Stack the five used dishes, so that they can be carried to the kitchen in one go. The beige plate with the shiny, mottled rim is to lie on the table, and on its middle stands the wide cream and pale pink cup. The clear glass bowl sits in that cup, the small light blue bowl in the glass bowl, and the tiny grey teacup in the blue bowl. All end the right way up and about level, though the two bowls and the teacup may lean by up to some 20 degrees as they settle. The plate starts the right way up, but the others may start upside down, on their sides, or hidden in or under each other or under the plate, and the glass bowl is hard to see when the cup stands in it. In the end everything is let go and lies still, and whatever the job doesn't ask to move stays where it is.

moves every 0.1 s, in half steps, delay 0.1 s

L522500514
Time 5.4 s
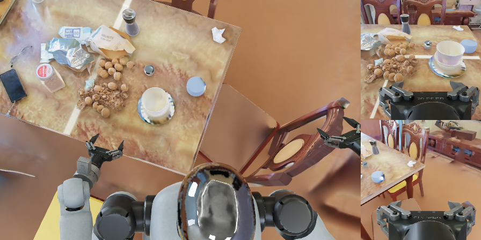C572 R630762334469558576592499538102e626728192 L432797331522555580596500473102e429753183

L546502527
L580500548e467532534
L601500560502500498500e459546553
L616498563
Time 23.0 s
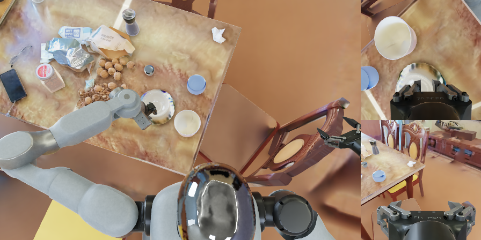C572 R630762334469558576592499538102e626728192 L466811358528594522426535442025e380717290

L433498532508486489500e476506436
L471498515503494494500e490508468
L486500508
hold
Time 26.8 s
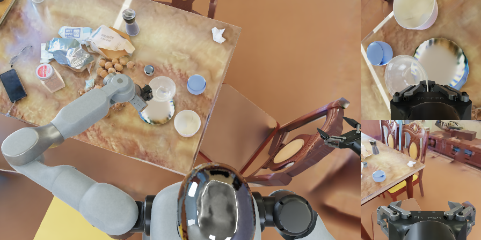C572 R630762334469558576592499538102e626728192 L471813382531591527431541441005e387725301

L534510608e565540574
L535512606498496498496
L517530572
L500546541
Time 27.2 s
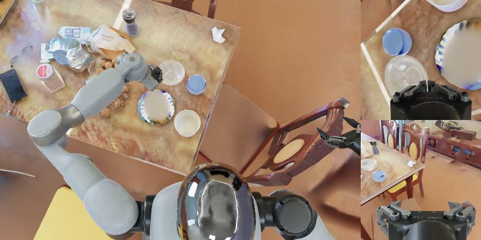C572 R630762334469558576592499538102e626728192 L480815402532591527431542440005e398730313

L491550513
L498542502
L496522501500498502514
L496510499500500502509
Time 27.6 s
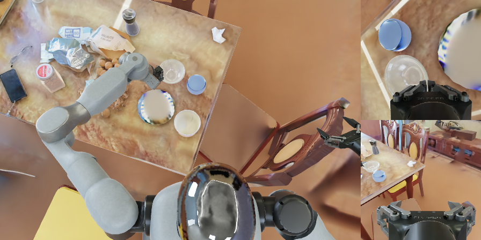C572 R630762334469558576592499538102e626728192 L479823403531591527432541439006e401733316

L498502500500500500506
hold
L496502499
L496502499
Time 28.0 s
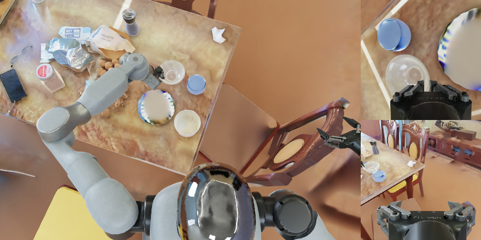C572 R630762334469558576592499538102e626728192 L479823403531591527432541440013e402733316

L496502497
L496502497
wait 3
L493478493
L485454485
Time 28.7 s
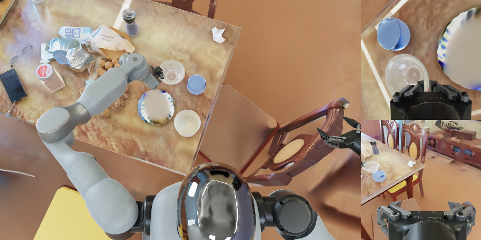C572 R630762334469558576592499538102e626728192 L478823402531592526432540439013e400732315

L500446449497506506517
L521456410494512511517
L545470380492518511512
L545478372491518513500e490504488
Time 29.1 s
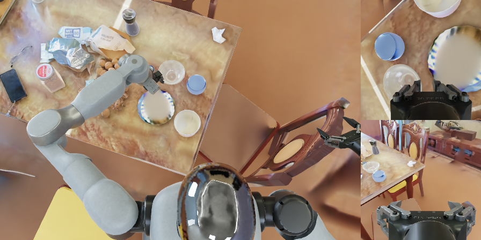C572 R630762334469558576592499538102e626728192 L480814387526594521426533442028e397729312

L544482368491518515500e497506495
L548482369491520513500
L545482372491520513500
L544480374491518515500
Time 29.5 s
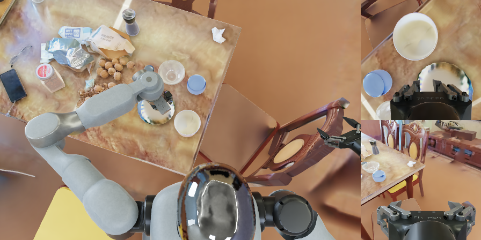C572 R630762334469558576592499538102e626728192 L487811360517598511416520449029e397728312

L538484397492516511500
L530488420495512507500
L514494460497506504500e509470516
L509496487e506472511
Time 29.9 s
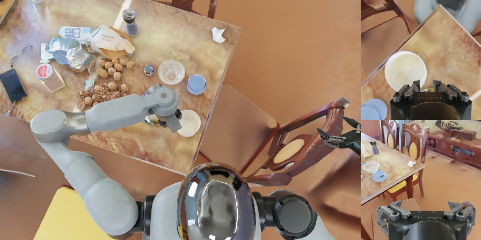C572 R630762334469558576592499538102e626728192 L493809343512599504411513455029e399727316

L497496506
hold
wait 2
L504518501
L506538501
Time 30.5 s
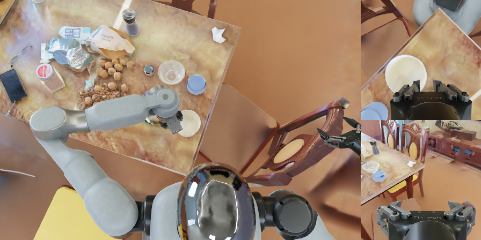C572 R630762334469558576592499538102e626728192 L493809344512599505411513456029e400725317

L504546499
L504542501e512492512
L504538503e511486514
L501536504
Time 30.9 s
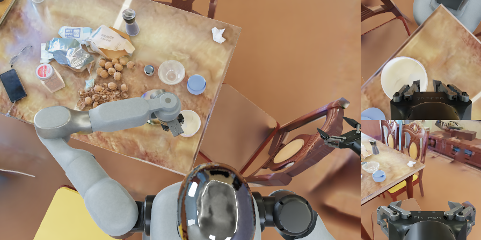C572 R630762334469558576592499538102e626728192 L494818344512599505411513456029e402726318

L499522504500498502471
L500508502500498502471
L502500502502500500482
hold
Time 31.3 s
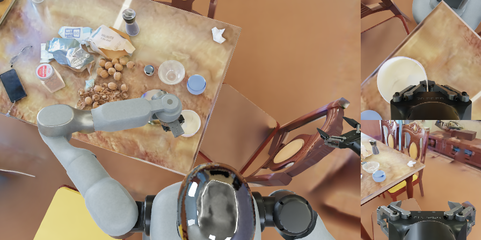C572 R630762334469558576592499538102e626728192 L494821344512599505411513455004e403726319

hold
hold
L498478500
L498456500
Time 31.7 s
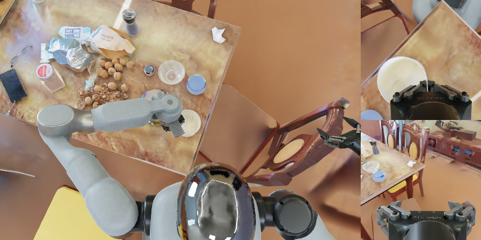C572 R630762334469558576592499538102e626728192 L494820344511599505411512455004e402724319

L503442505
L507440505e497454506
L504462503e499464504
L501484504
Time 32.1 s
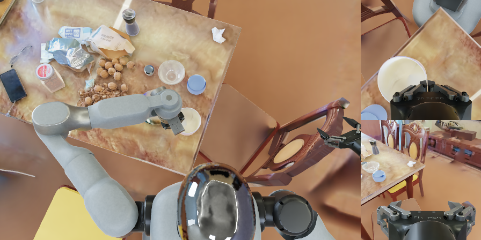C572 R630762334469558576592499538102e626728192 L494810345511599505411513455004e402720319

L500498500
hold
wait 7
L477500514500494500497
L452498529500488500497
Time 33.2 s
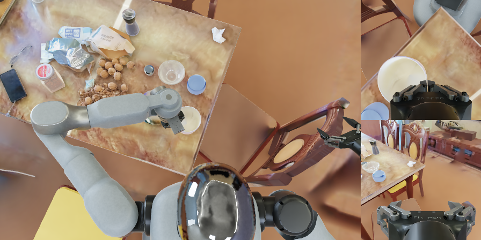C572 R630762334469558576592499538102e626728192 L493809345512599505412513455004e399718317

L414496555500480500497
L395496570500476500497
L384496576500472502497
L388496574500472500497
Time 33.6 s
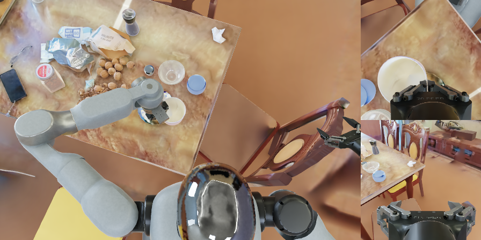C572 R630762334469558576592499538102e626728192 L473809357511599507420512442004e392717309

L418516554500480500497
L447538535500486500497
L478532510
L487514504
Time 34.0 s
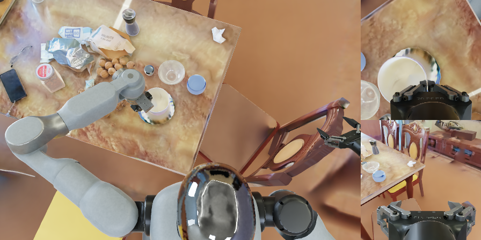C572 R630762334469558576592499538102e626728192 L462813364510599508426513434004e388717304

L497502504
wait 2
L497518504
L497532507502502502497
L496536501
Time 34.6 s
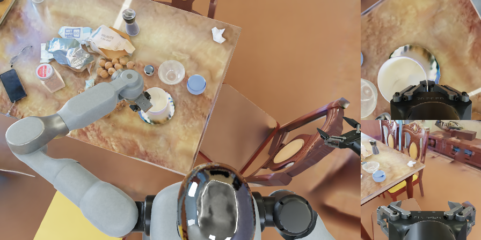C572 R630762334469558576592499538102e626728192 L461816365510599508426513434004e388718304

L498530500
L498518500500500500515
L498506500500500500515
L496502497500500500512
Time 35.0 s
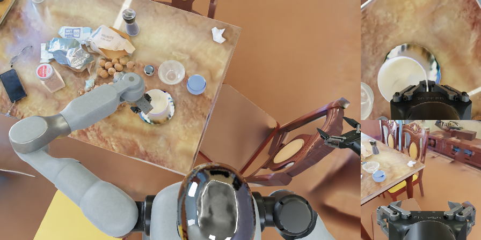C572 R630762334469558576592499538102e626728192 L461819365510599509426513435014e389719305

L496502497
L498504498
L498504498
L498502498
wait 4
L498476498
L497450495
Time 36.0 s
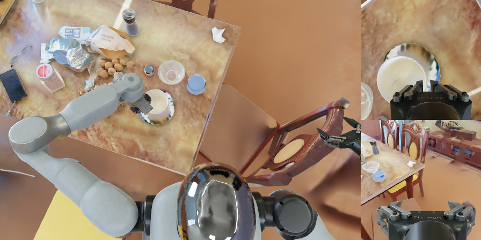C572 R630762334469558576592499538102e626728192 L460819365509599508426512434017e389718305

L511436537505506493509
L523438574509514487509
L528462609512516482506
L533484626514518480500
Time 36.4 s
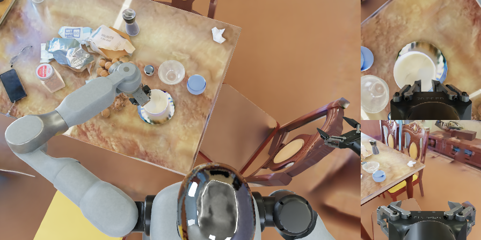C572 R630762334469558576592499538102e626728192 L465807377519597512421523443025e390717307

L529506626514518482500
L527514625514518482500e543540543
L516524599509512485500e538544534
L510530575506506489500
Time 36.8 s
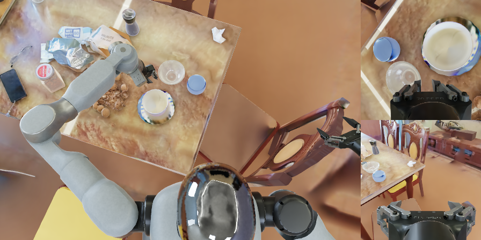C572 R630762334469558576592499538102e626728192 L472810400533593517417537458025e397721314

L502518541503502494500
L499504514
L497498504
hold
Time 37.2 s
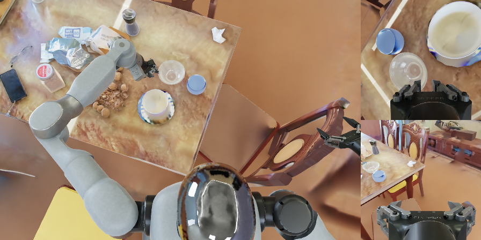C572 R630762334469558576592499538102e626728192 L472812405535592518418540459025e400725317

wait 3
L509516504
L517532507500500498500
L519540506
L513538507
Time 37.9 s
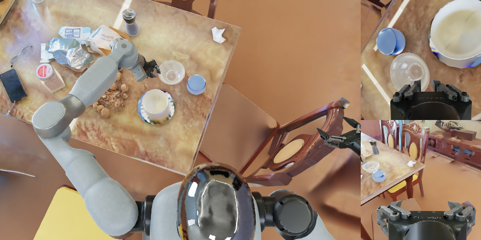C572 R630762334469558576592499538102e626728192 L475817406537591518418541459025e402726318

L511534508
L511534508
L503522505500498500475
L500508502500498500475
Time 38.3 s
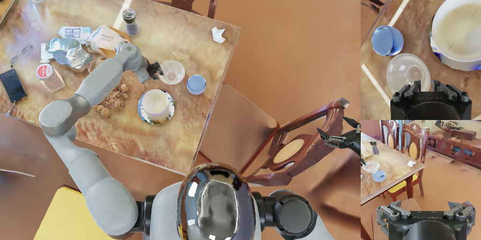C572 R630762334469558576592499538102e626728192 L478823407537591518418541459016e405729320

L497500504500500500485
hold
hold
hold
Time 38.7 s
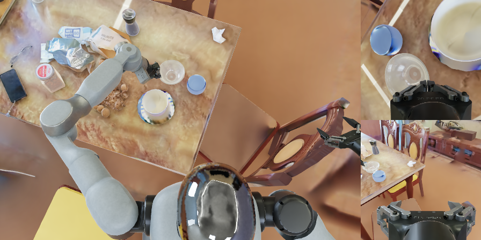C572 R630762334469558576592499538102e626728192 L477823407537591518418541459003e405729320

L502478500
L500456500
L502430502
L502420502
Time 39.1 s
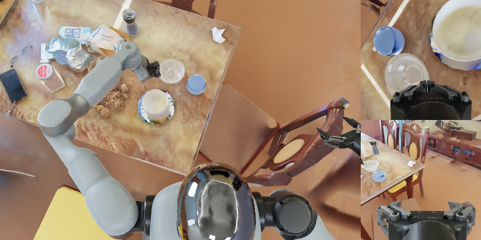C572 R630762334469558576592499538102e626728192 L476816407536592517418540459003e404726319

L504426503
L504438503
L502466500e495498495
L502488502e497506495
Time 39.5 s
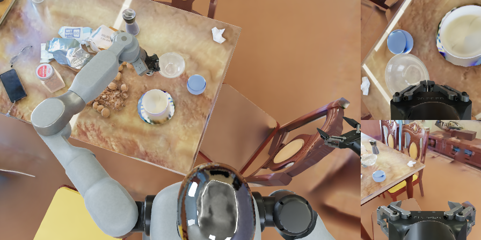C572 R630762334469558576592499538102e626728192 L477804407537591518418541459003e402722319

hold
hold
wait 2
L488488475
L476480453
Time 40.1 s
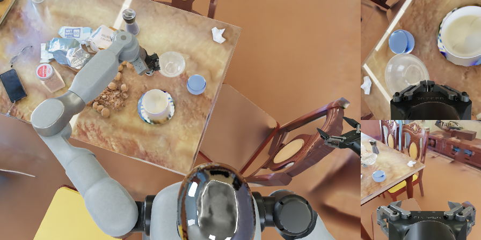C572 R630762334469558576592499538102e626728192 L476804405537591518418541459003e399722316

L464466422
L462456399500500500498
L459452386
L463452385500504502498e438494407
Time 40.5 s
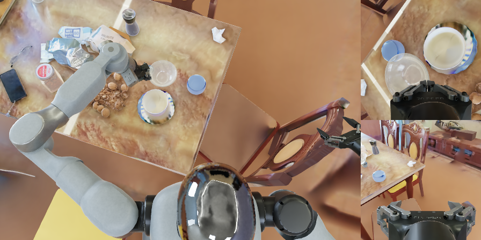C572 R630762334469558576592499538102e626728192 L466797387536592518419540457003e387720302

L466486392e450506411
L470522401
L482554435
L499562475
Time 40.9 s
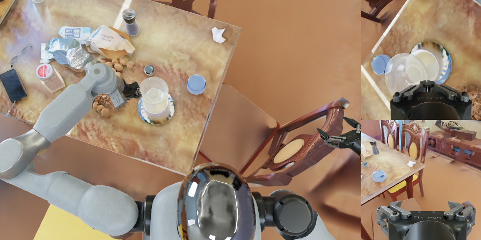C572 R630762334469558576592499538102e626728192 L458799370535592518418539459003e379720287

L507540493
L501514496
hold
hold
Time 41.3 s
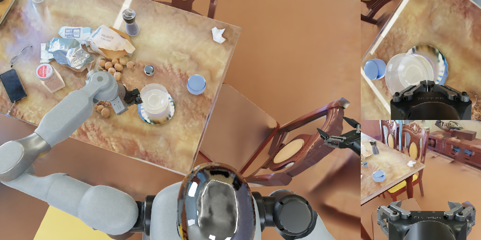C572 R630762334469558576592499538102e626728192 L459804369535592517418539459003e379721286

hold
L501514504
L503528507
L502534500
L500530498
L500528500
